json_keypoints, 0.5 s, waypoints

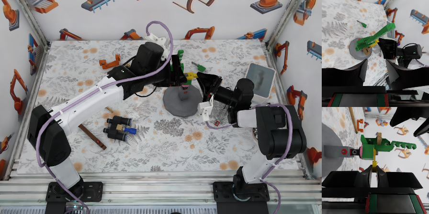R 397 -158 184, 48 88 -3, 0 3 100, 14. L 341 -66 251, 59 -62 -52, -35 -78 52, 59. Camera -177 -3 948, 50 -1 -87, 0 -100 1
{"right": {"points": [340.3, -263.1, 186.8, 397.5, -158.2, 166.7, 397.5, -157.2, 200.6]}, "left": {"points": [269.8, 8.3, 313.0, 327.0, -96.4, 271.4, 354.9, -34.8, 230.1]}}

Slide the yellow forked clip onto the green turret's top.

{"right": {"points": [340.7, -252.5, 187.1, 390.2, -143.6, 173.4, 390.2, -142.9, 193.4]}, "left": {"points": [269.7, 8.2, 312.9, 326.8, -96.8, 271.5, 355.0, -34.7, 229.9]}}
